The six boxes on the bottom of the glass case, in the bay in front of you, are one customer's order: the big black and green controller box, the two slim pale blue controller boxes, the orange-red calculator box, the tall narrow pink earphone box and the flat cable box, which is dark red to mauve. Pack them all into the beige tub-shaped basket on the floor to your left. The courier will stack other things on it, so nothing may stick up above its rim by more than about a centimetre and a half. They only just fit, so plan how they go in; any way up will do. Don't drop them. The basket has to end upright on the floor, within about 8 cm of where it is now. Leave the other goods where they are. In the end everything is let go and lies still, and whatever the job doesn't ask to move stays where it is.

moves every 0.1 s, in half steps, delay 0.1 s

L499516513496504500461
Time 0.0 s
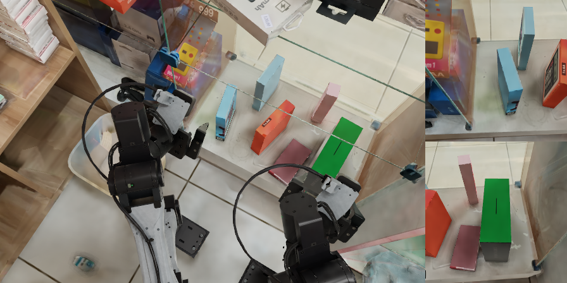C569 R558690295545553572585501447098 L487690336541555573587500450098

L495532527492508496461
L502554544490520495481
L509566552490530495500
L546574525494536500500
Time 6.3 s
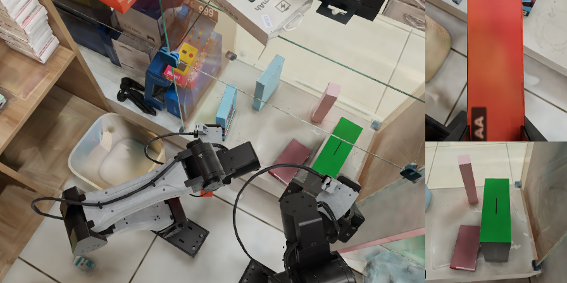C569 R558690295545553572585501447098 L491722320491591539598502519030

L370458553515428499490
L375462543510446505490
L378474533503456507490
L378482533496462508490
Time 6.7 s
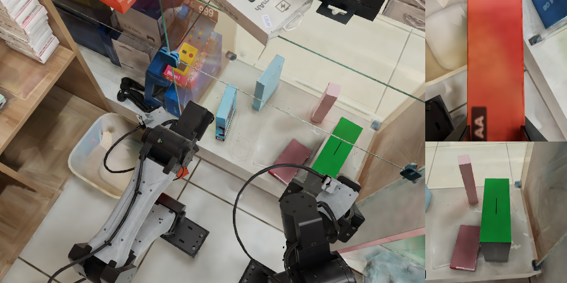C569 R558690295545553572585501447098 L469717328475590536578496563030

L371490527494464507490
L368496524494466507490
L384518509491472504490
L403538498490478502490
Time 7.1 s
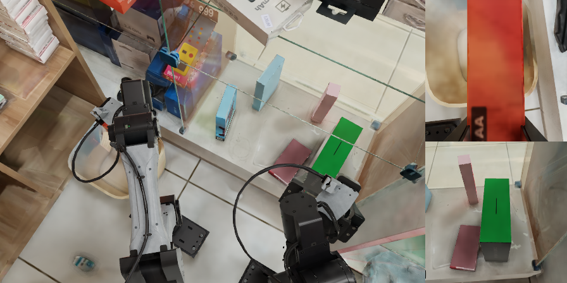C569 R558690295545553572585501447098 L446718332466591524555498584030

L431534498494486502490
L451526499498492505490
L476514498
L490510495498502505490
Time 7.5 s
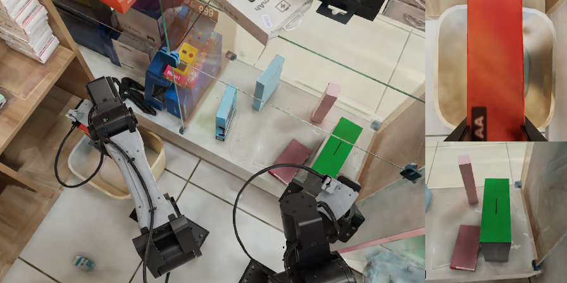C569 R558690295545553572585501447098 L436721334464591521547498588030

L496508491495502504490
L496508491
L495506491
L495506491
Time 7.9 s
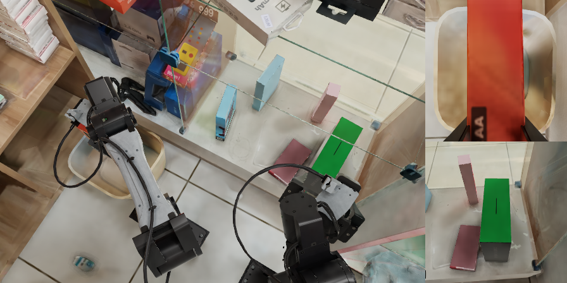C569 R558690295545553572585501447098 L437722334465591521548499588030

L495504493
L495500493
L494498496
L497496497
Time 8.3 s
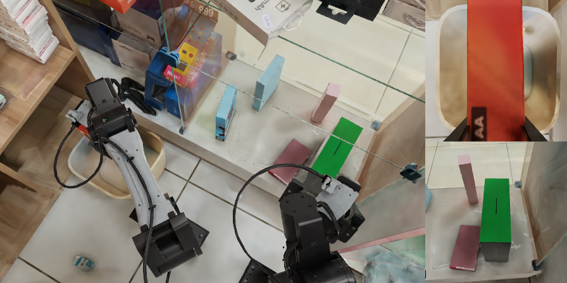C569 R558690295545553572585501447098 L436723333464591520548500587030

L497496497
hold
hold
hold
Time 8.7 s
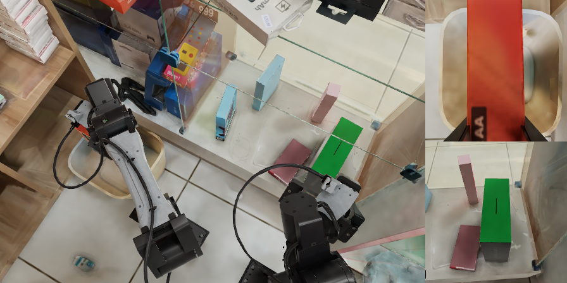C569 R558690295545553572585501447098 L436723333463591520548501588030

hold
L490506491
L481510479
L468514471501504497490
L461514470501508497490
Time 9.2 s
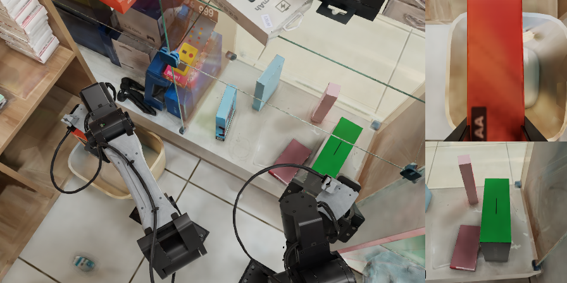C569 R558690295545553572585501447098 L432724329461590518545501589030

L465522475500512496490
L473530480500516496490
L492536495502518495490
L504538505502516495490
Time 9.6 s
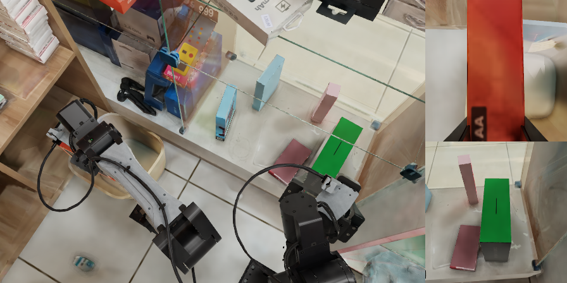C569 R558690295545553572585501447098 L424728323460590518545502589030

L511540511504512494490
L510542509504508494490
L509552507504506494490
L509560507502504495490
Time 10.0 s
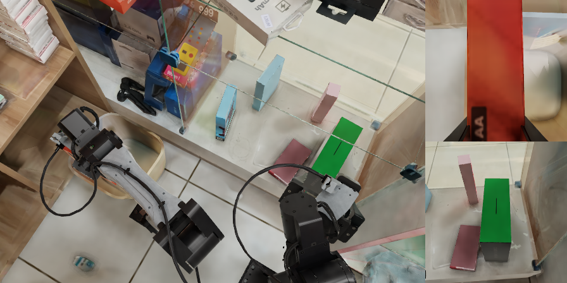C569 R558690295545553572585501447098 L424735324461590520549502587030

L511580507500504494490
L512598504495504493490
L513608501493504492490
L516610496491504493490
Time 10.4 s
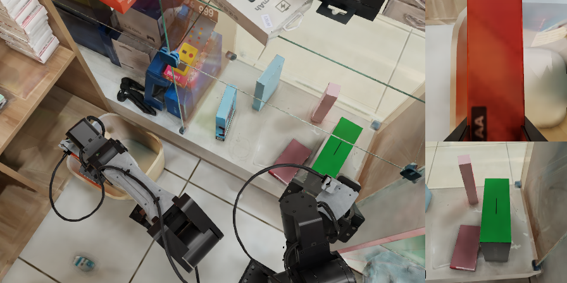C569 R558690295545553572585501447098 L424750324462590520549501587030

L515600494487504499490
L513592495484504502490
L510576492478502504490
L507562489477498507490
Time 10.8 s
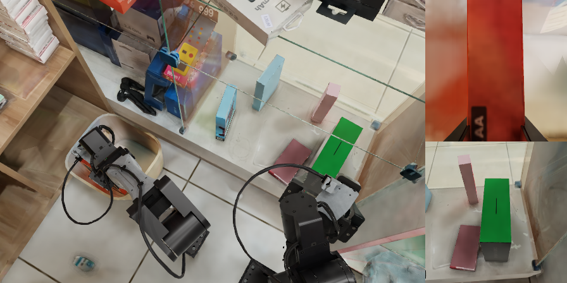C569 R558690295545553572585501447098 L425765325461591516552508585030

L499540492484496508490
L493524494490494508490
L493512494493494505490
L496506495494494502490
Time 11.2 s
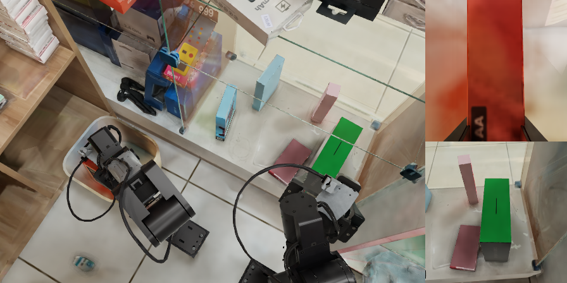C569 R558690295545553572585501447098 L425770325457590511551514585030

L500506496496496501490
L501504497
L501504497
L502504499
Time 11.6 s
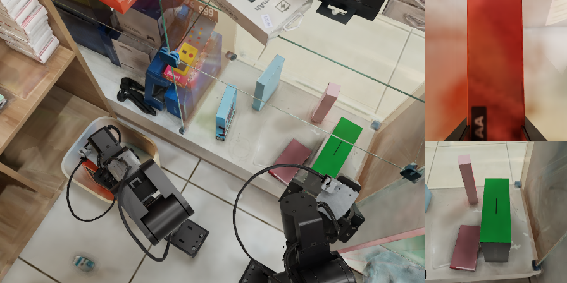C569 R558690295545553572585501447098 L425770324457590511551514585030

L501504497
hold
hold
hold
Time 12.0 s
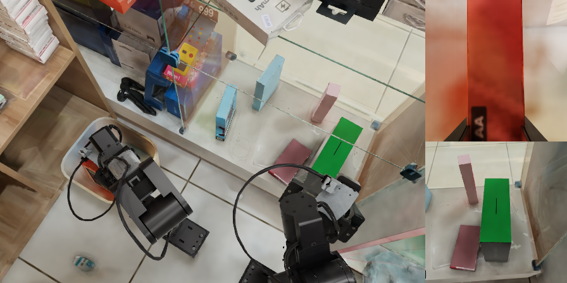C569 R558690295545553572585501447098 L425770324456589509550515586030

hold
hold
hold
R504514488496504501500 L500500500499500498514
R507526474493510505500 L500500500499500498505
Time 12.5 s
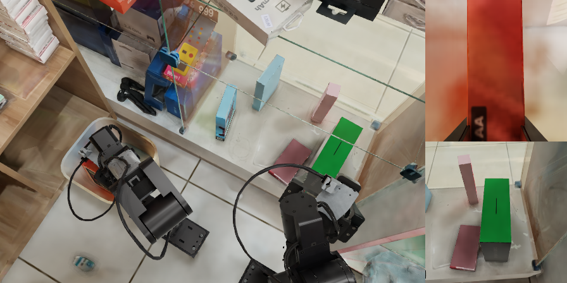C569 R558690294545554572585500447098 L425770324456589509549516586033

R514548452488518509500 L492472512503500503500
R518558440490526512500 L486444526510502505500
R521566430491532516500 L484412532514502508500
R523568430494536517500 L488394530515504507500
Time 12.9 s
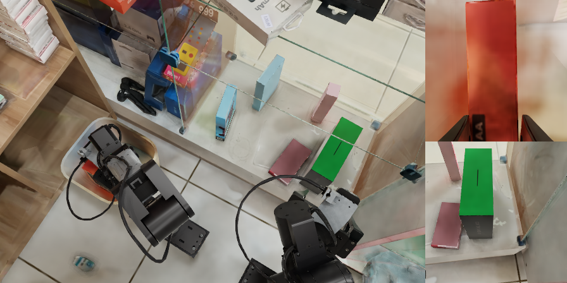C569 R561701284549564559580494440098 L424765324455589507549518586035

R524568427497538520500 L522388526515512507540
R524570427500540522500 L553382527515520507540
R522572428498540522500 L589386533521530509533
R517576427497538525500 L608392538523536511515
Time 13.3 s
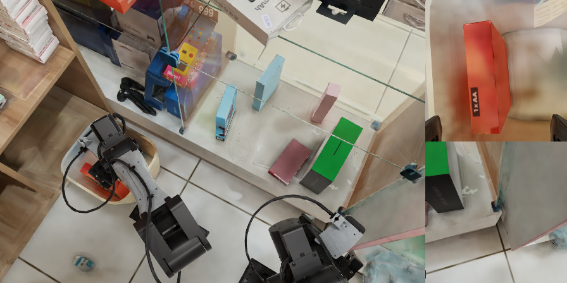C569 R565714271553572545568496427098 L433748325455588514559518579081

R512566436496532523500 L619410532524536508507
R510556443494524519500 L617420527526532505500
R505540462492514514500 L609434517523526504500
R501530474493504509500 L603444513522522502500
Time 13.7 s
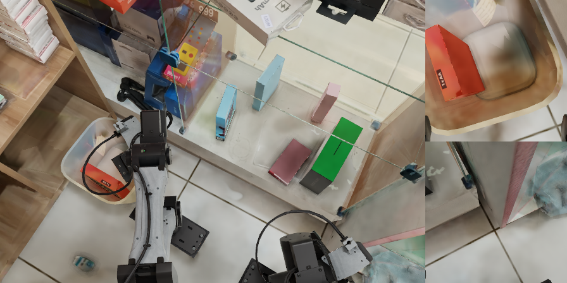C569 R567723261553578533552501415098 L455736328458585533580517558088

R497520486493496505500 L601450507523520500500
R498516490493492505500 L601452502526518496500
R498512494495492504500 L607454496527522492500
R496510495494494502500 L614456491528524489500
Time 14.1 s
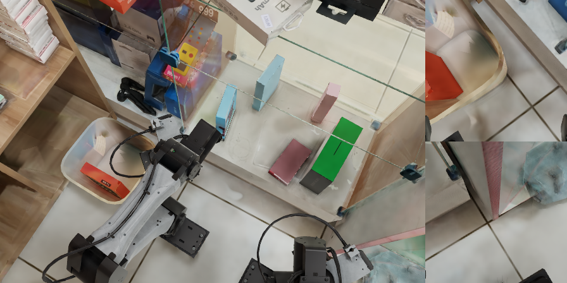C569 R568726259552580530549500413098 L474730328466581548591517537088

R495508498496492501500 L575468495523510487500
R496504501498492501500 L535480502517494487500
L505486502509488490500
L503488501504492492500
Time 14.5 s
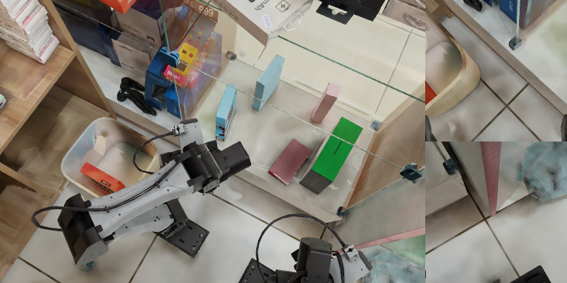C569 R567727258551581529552498414098 L483727327471577557594511533088

L504490499502496495500
L504492499
L502494499
hold
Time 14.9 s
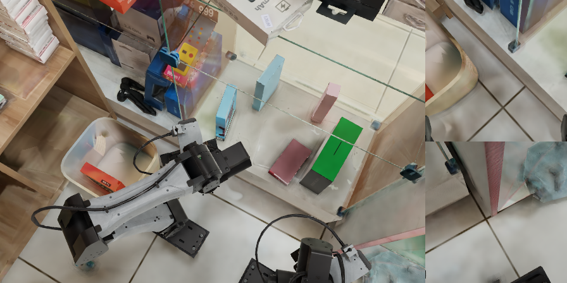C569 R567727259551581530553499415098 L484726327472577557593509534088

hold
hold
hold
L518496497500506500500
L534490494500514500500
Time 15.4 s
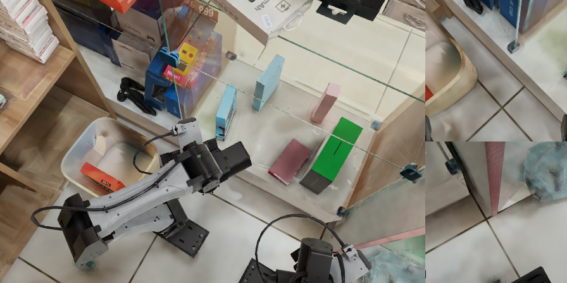C569 R567727259551581530553499415098 L484726327472577558594509534088

L561490486502524499500
L576490480503530497500
L603490472506540493500
L623486469507548491500
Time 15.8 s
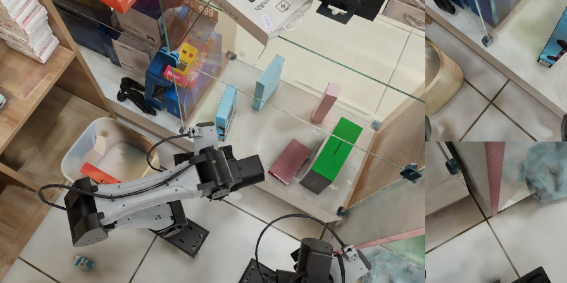C569 R567727259551581530553499415098 L497724323484577562598509515088

L642484462509556490500
L649484459510560492500
L650484456507566497500
L648484457506570500500
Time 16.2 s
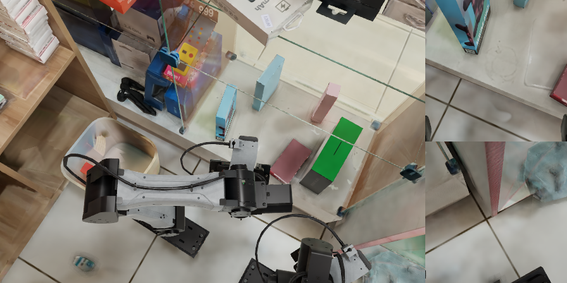C569 R567727259551581530553499415098 L523722316511575566599500484088

L647486460508574504500
L647488460507576508500
L637498472507570512500
L630504483503566514500
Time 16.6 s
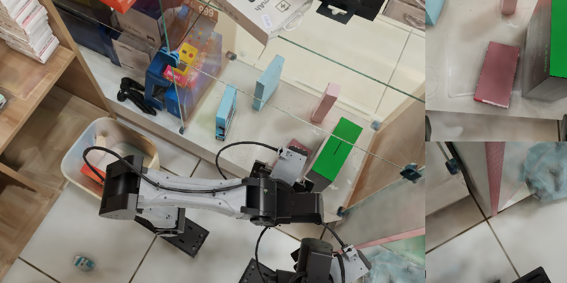C569 R567727259551581530553499415098 L549719311537570560588495452088

L605514501499554515500
L587516516497542516500
L558518519497530514500
L544516514495524510500
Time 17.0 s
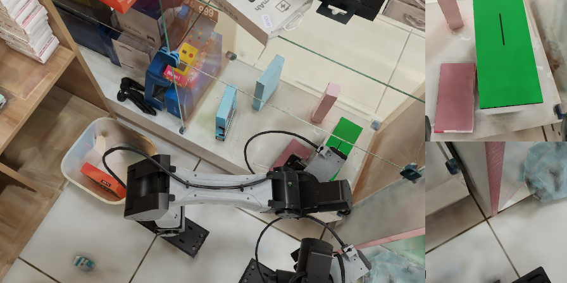C569 R567727259551581530553499415098 L565721314544573552577499436088

L523514511496516508500
L515510507498512505500
L510506503497510503500
L510504503498508501500
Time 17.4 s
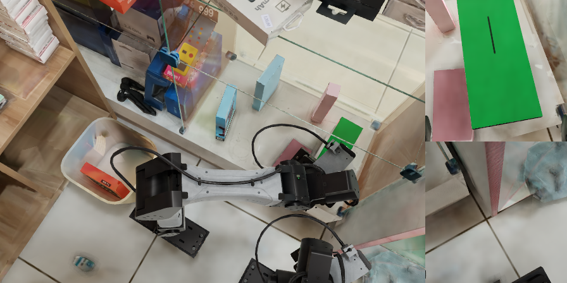C569 R567727259551581530553499415098 L567723315544575549573502432088

L509500501497506499500
L509502501
L509502501
L507502502
